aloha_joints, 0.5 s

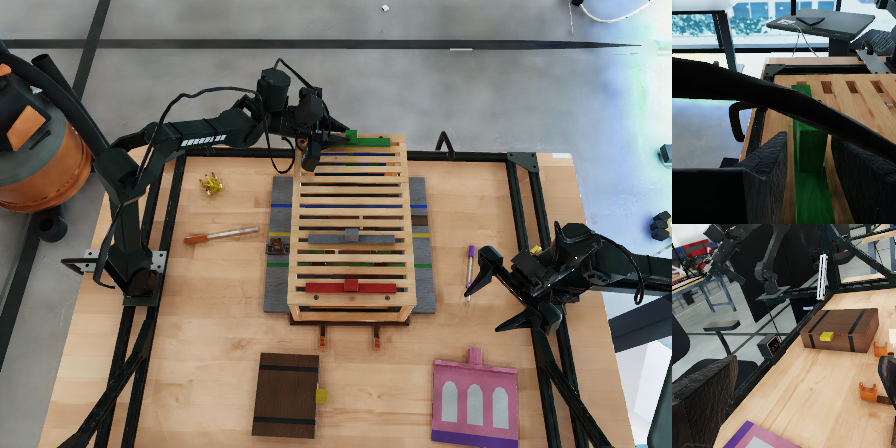R joints -4 3 10 -15 -38 13, -89 -256 216, -54 84 -10, 82 49 -29, 80. L joints 47 113 75 13 42 17, 297 5 205, 1 -95 -31, -100 -1 0, 24. Camera -297 12 1047, 41 1 -91, 2 -100 0
[0.820, 1.970, 1.317, 0.221, 0.738, 0.296, 0.30, -0.073, 0.056, 0.171, -0.261, -0.662, 0.220, 1.00]

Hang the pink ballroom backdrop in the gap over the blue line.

[0.837, 1.943, 1.287, 0.217, 0.755, 0.307, 0.30, -0.073, 0.056, 0.172, -0.261, -0.662, 0.220, 1.00]
